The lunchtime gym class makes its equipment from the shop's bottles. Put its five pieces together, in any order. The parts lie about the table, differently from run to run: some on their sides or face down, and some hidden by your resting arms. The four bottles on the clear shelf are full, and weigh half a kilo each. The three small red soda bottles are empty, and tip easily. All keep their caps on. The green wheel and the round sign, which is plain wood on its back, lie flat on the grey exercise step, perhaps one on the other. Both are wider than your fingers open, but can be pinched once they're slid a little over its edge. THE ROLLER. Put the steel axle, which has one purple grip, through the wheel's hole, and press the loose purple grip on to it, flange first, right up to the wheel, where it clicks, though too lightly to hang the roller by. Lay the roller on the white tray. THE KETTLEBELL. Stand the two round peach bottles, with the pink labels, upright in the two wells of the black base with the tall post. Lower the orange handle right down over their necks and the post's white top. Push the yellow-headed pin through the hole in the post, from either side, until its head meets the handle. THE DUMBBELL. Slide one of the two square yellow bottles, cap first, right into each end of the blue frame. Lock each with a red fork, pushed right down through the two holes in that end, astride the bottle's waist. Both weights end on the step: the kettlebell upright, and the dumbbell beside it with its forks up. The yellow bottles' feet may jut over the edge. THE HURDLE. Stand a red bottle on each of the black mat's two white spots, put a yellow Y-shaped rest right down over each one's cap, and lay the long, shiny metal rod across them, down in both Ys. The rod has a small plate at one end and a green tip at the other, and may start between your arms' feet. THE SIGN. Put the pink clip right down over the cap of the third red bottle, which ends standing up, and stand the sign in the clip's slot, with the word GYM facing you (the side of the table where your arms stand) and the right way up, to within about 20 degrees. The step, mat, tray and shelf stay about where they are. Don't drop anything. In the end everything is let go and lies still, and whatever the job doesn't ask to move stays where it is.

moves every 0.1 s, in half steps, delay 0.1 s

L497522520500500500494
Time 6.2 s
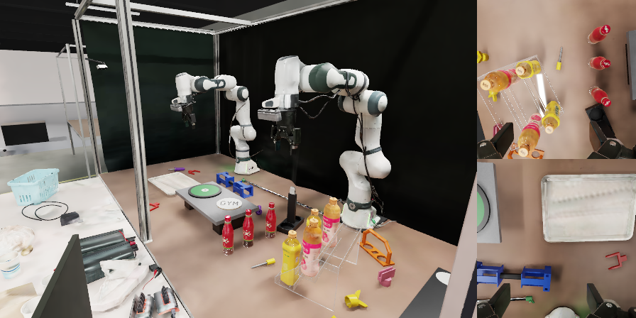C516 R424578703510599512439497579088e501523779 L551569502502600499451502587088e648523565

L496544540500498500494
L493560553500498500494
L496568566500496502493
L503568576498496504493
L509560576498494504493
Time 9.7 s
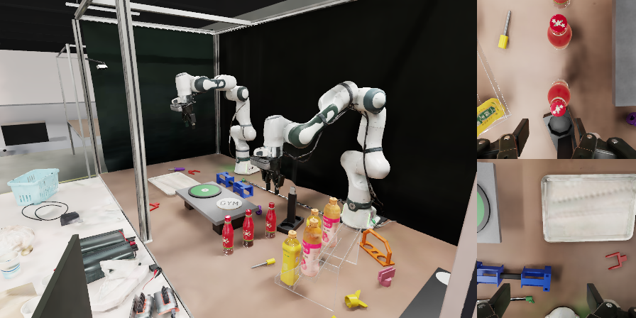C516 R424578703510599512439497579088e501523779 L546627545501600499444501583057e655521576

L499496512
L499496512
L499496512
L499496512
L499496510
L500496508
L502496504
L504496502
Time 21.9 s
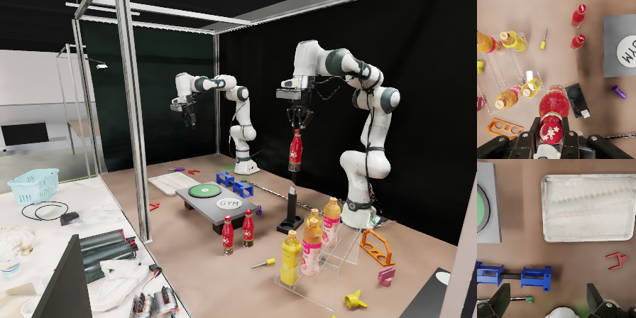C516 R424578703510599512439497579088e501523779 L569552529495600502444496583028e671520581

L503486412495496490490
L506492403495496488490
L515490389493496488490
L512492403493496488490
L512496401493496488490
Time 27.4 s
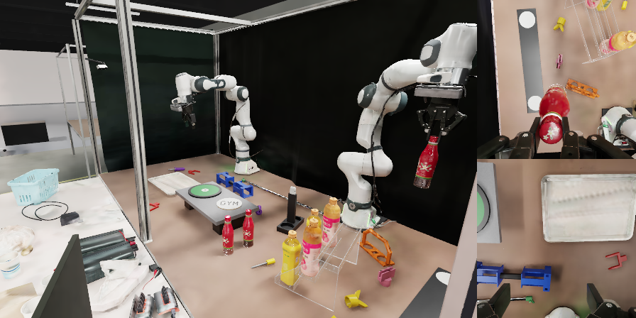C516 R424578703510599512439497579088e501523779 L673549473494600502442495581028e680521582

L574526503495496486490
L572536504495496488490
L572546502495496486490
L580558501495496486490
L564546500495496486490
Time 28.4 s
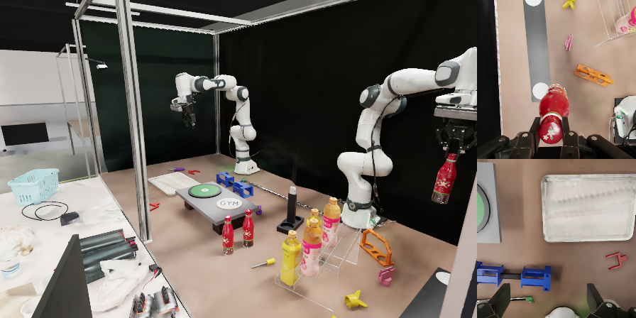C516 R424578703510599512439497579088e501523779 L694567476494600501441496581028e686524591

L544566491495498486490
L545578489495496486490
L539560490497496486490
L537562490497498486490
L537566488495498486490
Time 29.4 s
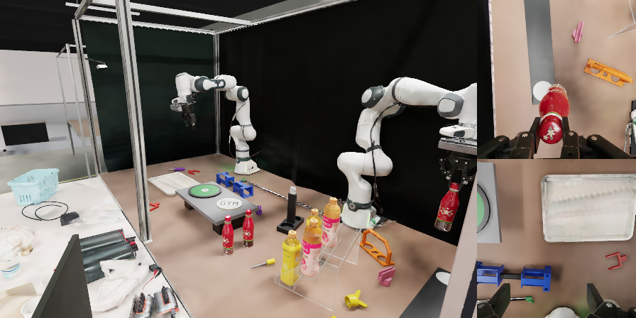C516 R424578703510599512439497579088e501523779 L701594475494600501441496580028e689525593

L539558486497498486490
L541564483497500486490
L545568479499500484490
L549582477499498482490
L545564479501498482490
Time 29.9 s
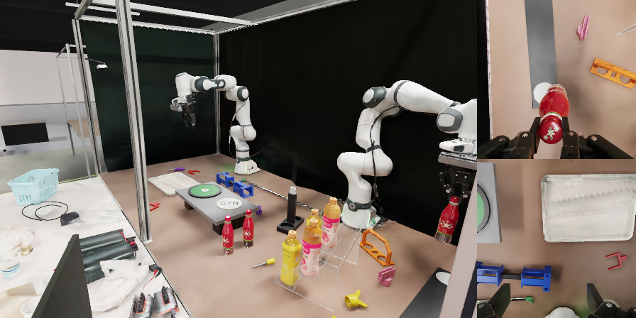C516 R424578703510599512439497579088e501523779 L704607474492600499440496580028e690525593

L545568477501498482490
L549572475501500482490
L550584473501500482490
L547566475503500482490
L543570475503500484490
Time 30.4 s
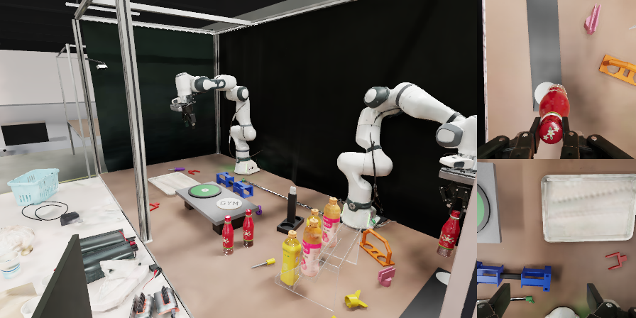C516 R424578703510599512439497579088e501523779 L707621473493600498440497580028e689524589

L540572473503500484490
L536560472501500484490
L530558474503500486490
L527554476503500488490
L525536476501500488490
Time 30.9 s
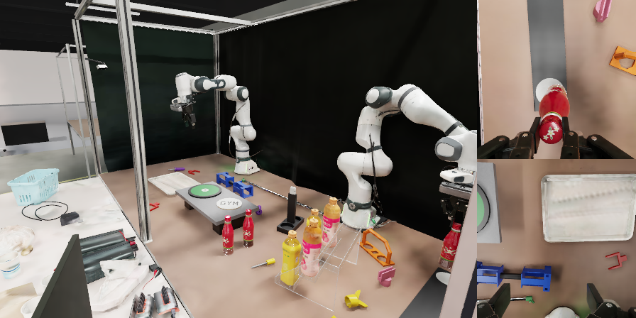C516 R424578703510599512439497579088e501523779 L710633473495600499440498580028e688523583

L521536477501500490490
L519534477501500490490
L517534477500500492490
L517530477502500492490
L517526479501500490490
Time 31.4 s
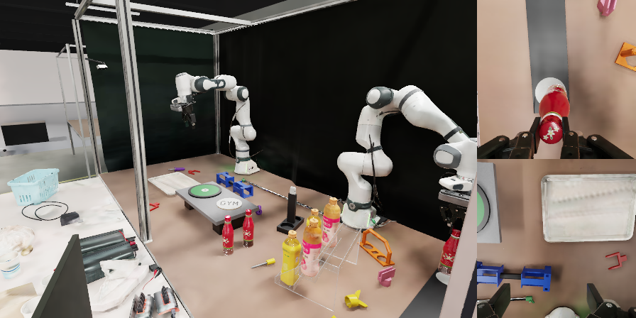C516 R424578703510599512439497579088e501523779 L711640472496600499440499580028e686522578

L519522477501500490490
L517522477499500490490
L517520477500500492490
L517520479502500492490
L519520479502500492490
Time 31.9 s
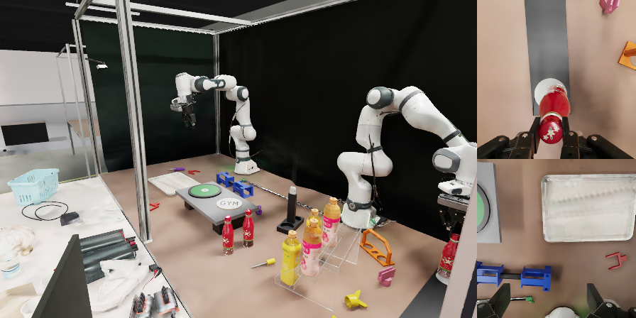C516 R424578703510599512439497579088e501523779 L711644472496600499440499580028e685522576

L519514479501500490490
L519510479501500490490
L517506479501500490490
L517504479499500490490
L517504479499500490490
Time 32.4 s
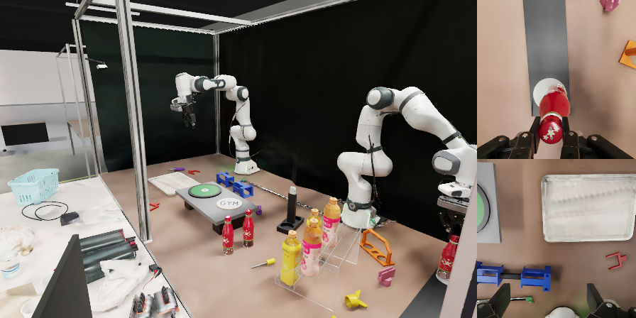C516 R424578703510599512439497579088e501523779 L711645472496600499440498580028e684522574

L517504479499500490490
L517504479500500492490
L517502481502500492490
L517502481502500492490
L517502481501500490490
L517502479501500490490
L517502479501500490490
L517502481501500490490
L509502489501500490490
L500500500501500490490
L502500498501500490524
L504498498499498490524
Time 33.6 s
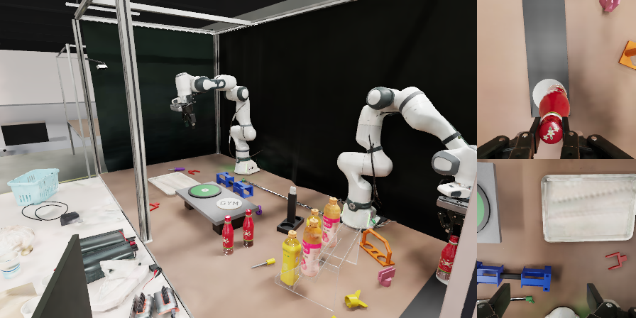C516 R424578703510599512439497579088e501523779 L710646472496600499440498580028e684522574

L506498498499498490524
L508498498499498490518
L512494493499498490506
L513490489497498490500
L513490489497498490500
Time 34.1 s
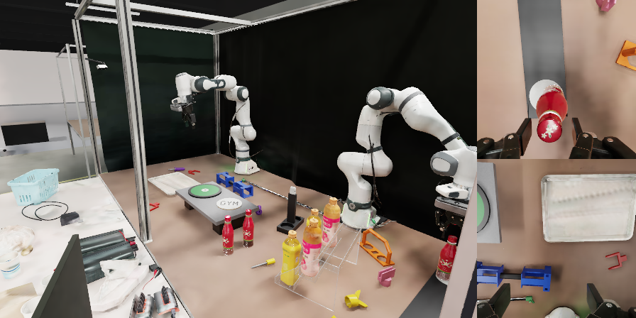C516 R424578703510599512439497579088e501523779 L709647473496600500441497581051e684522574

L513490489497498490500
L513490489497498490500
L513490489497498490500
L511490491499498490500
L510492493500498492500
L508484496
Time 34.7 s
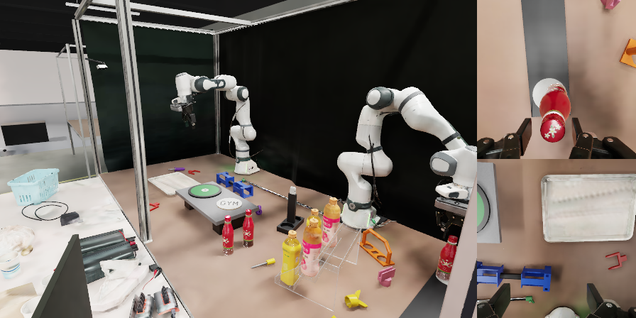C516 R424578703510599512439497579088e501523779 L710646472498600499441500581051e684522574

L508476498
L508462498
L508448500
L506424504
L506404506
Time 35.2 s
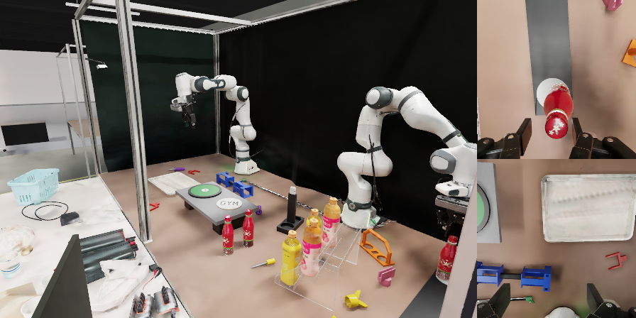C516 R424578703510599512439497579088e501523779 L710643471500600498441502581051e685522577

L500376508
L496356508502498502500
L487344513
L479342515500498502500
L447364519500500502500
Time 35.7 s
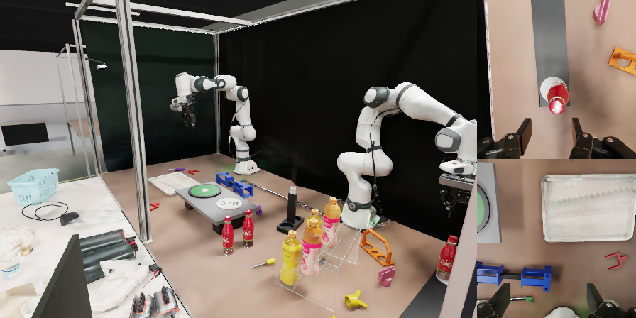C516 R424578703510599512439497579088e501523779 L709620472499600498440501580051e688524587

L419388521
L401428520502500502500
L397456518502500502500
L397476516502500504500
L421492515504502506500
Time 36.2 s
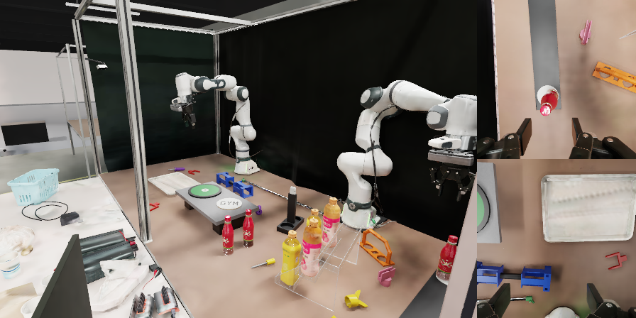C516 R424578703510599512439497579088e501523779 L696602474499600495440503580051e689526597

L413500517505502510500
L403502518505502512500
L387500519503502512500
L407500518503502512500
L403502518503502512500
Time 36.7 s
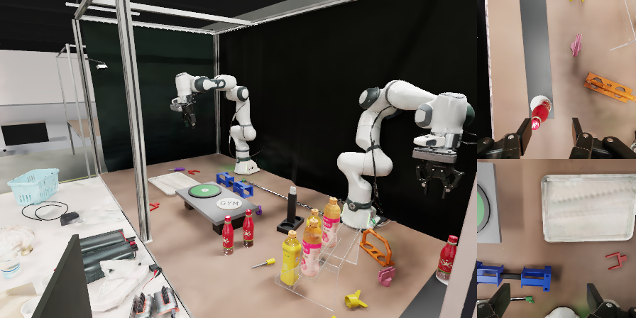C516 R424578703510599512439497579088e501523779 L682600474499600494441504581051e689526598

L399502518503500512500
L387504519503500514500
L407504516503502512500
L405506514501502512500
L399506512501502512500
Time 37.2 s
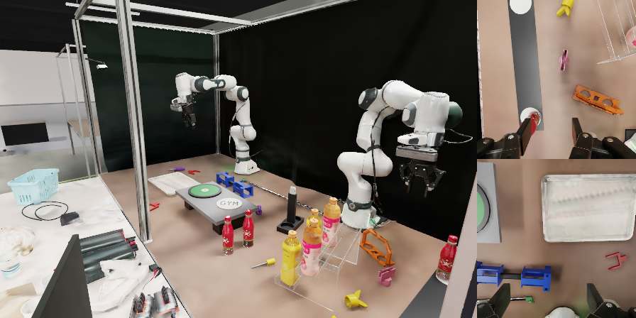C516 R424578703510599512439497579088e501523779 L668600476497600494441503581051e689526599

L387506515499502514500
L407506514501502512500
L405506514501502512500
L401506514501502514500
L387504515499502516500
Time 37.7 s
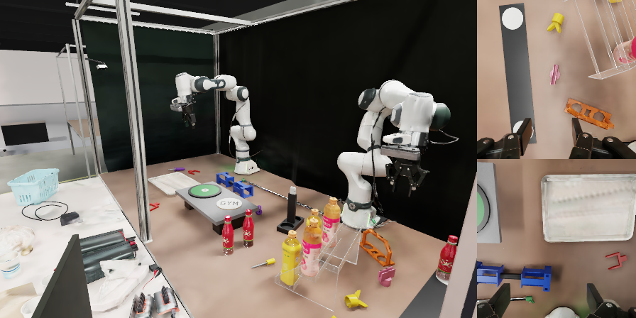C516 R424578703510599512439497579088e501523779 L654600477494600492442503582051e689526599

L409506516501502512500
L407506518501502512500
L401506518503500514500
L389506519501502514500
L411508515503502512500
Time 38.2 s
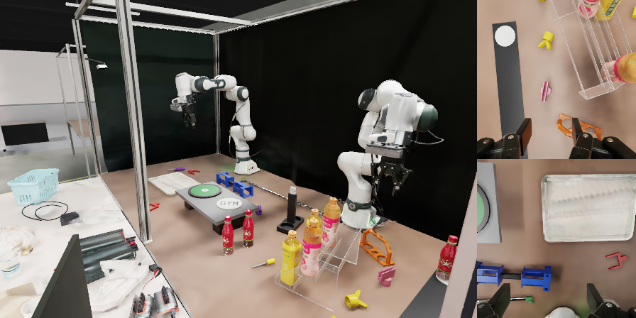C516 R424578703510599512439497579088e501523779 L640599478490599490443503582051e689526598

L409510518503502512505
L403510520503500514505
L389510521503502514505
L411512519505502510500
L409512522505502510500
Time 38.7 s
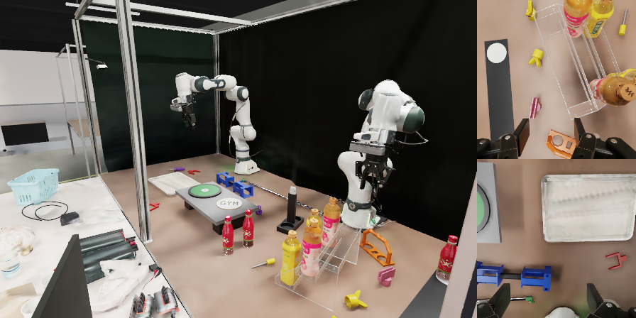C516 R424578703510599512439497579088e501523779 L626599481486598487444503583056e689526597

L403512522505500512500
L389514525503502512500
L411516521505502510500
L409518526505502510500
L406518528507500510500
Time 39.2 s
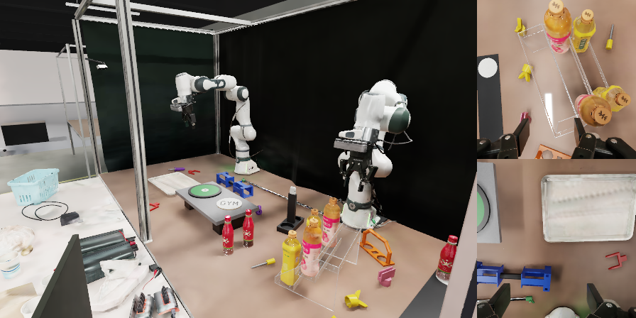C516 R424578703510599512439497579088e501523779 L612598485482597484445504583056e689526597

L392518531507500510500
L411518525506502508500
L410520528506502508500
L406520532507502510500
L394520539507502510500
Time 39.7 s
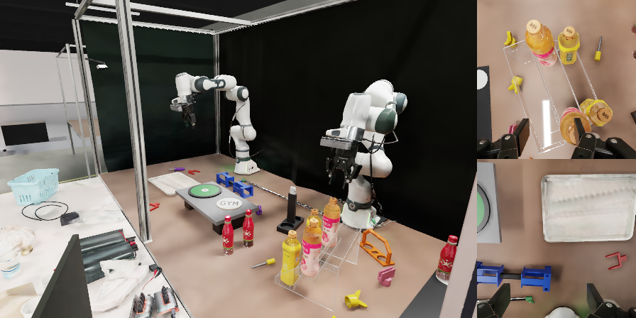C516 R424578703510599512439497579088e501523779 L599598490479596482446504584056e688525596

L414520531506502508500
L412520535506502508500
L408520540508500507500
L399520548507500510500
L416522537508500507500
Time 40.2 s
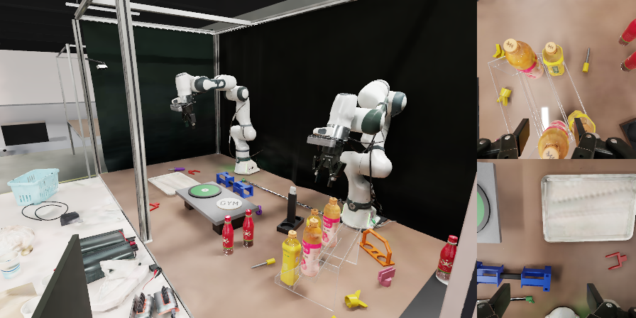C516 R424578703510599512439497579088e501523779 L587597496475595480446504584056e687525595

L414522541508502507500
L411522546508502507500
L401522552508502507500
L416522543508502506500
L415522545508502506500
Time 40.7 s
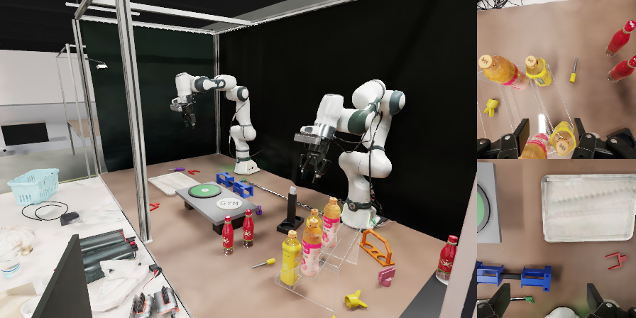C516 R424578703510599512439497579088e501523779 L575598504472593478447504585056e685524595

L411520546510502505500
L399520552510500507500
L414518541510500505500
L408518544510502505500
L405518546510502503500
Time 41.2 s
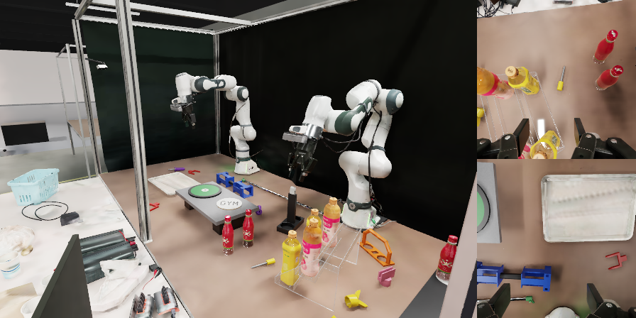C516 R424578703510599512439497579088e501523779 L564598512469592476447504585056e682523594

L393518553510502505500
L410518542510502503500
L408522544510502503500
L404526544510500501500
L395528550510500503500
